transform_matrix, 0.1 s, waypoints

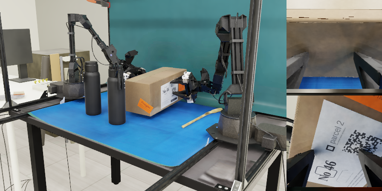R 162 -90 124, -20 98 -8, 42 1 -91, 58. L 152 84 129, 5 -92 -39, -100 -3 -6, 59. Camera -990 -812 438, 76 60 -25, 62 -78 0
right matrix: 0.888 0.416 -0.197 0.162 0.213 0.007 0.977 -0.090 0.408 -0.909 -0.082 0.124; gripper: 0.058
left matrix: -0.048 -0.998 0.049 0.152 -0.389 -0.026 -0.921 0.084 0.920 -0.063 -0.387 0.129; gripper: 0.059

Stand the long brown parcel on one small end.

right matrix: 0.707 0.693 -0.144 0.126 0.188 0.013 0.982 -0.068 0.682 -0.721 -0.121 0.193
left matrix: -0.393 -0.915 0.092 0.118 -0.346 0.054 -0.937 0.089 0.852 -0.400 -0.338 0.197
